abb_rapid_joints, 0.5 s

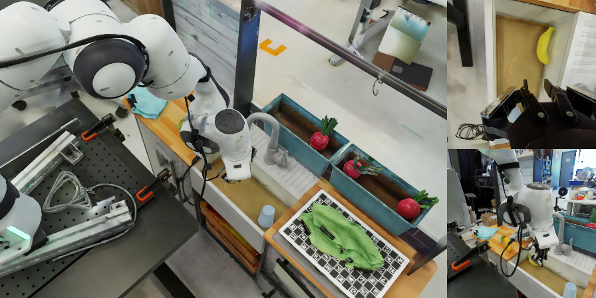R joints -12 64 -1 -101 47 174 23, 580 -180 8, 19 3 -98, 97 14 19, 36. Camera 145 -595 1044, 36 42 -83, 75 -66 -1
MoveAbsJ [-12.4,63.6,-0.9,-100.8,47.0,173.7,22.9], vmax, fine, tool0;
g_MoveTo 36.1;

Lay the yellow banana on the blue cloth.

MoveAbsJ [-29.9,68.3,22.5,-103.7,49.5,193.2,10.0], vmax, fine, tool0;
g_MoveTo 35.9;
